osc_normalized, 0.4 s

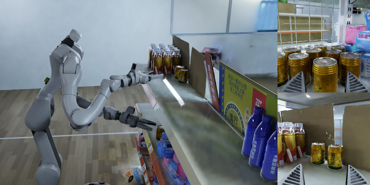R 526 -11 453, 84 54 -5, 54 -84 -2, 79. L 498 -35 84, 87 -46 -16, -47 -88 1, 76. Camera 160 -1759 975, 13 93 -34, 99 -14 0

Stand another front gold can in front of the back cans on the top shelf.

[0.000, 0.000, 0.000, 0.000, 0.000, 0.000, -0.34, 0.248, -0.136, -0.151, 0.013, 0.005, 0.084, -0.29]
